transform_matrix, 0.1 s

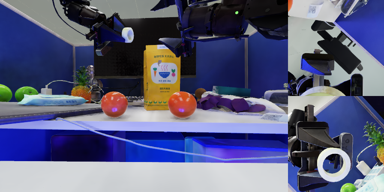R 279 -57 250, 63 72 29, 66 -30 -68, 76. L 347 48 261, -3 -90 -44, 58 -37 72, 43. Camera -72 -25 66, 100 3 -1, 3 -100 -1
right matrix: 0.403 0.662 0.632 0.279 -0.626 -0.305 0.718 -0.057 0.668 -0.685 0.292 0.250; gripper: 0.076
left matrix: 0.813 0.581 -0.027 0.347 0.236 -0.373 -0.897 0.048 -0.532 0.723 -0.440 0.261; gripper: 0.043

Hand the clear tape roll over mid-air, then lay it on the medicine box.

right matrix: 0.422 0.684 0.595 0.281 -0.647 -0.232 0.726 -0.039 0.635 -0.692 0.345 0.264
left matrix: 0.770 0.637 -0.038 0.335 0.189 -0.285 -0.940 0.031 -0.610 0.716 -0.340 0.291; gripper: 0.000
